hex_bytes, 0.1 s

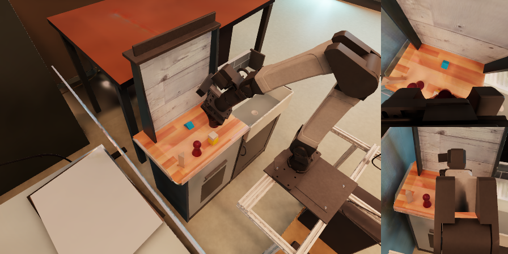R 92 645 573, -51 82 27, 45 -1 89, 37. Camera 735, 0 76 65, 100 0 0

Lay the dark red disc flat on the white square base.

78A7D583E82B7CE7E4FFF
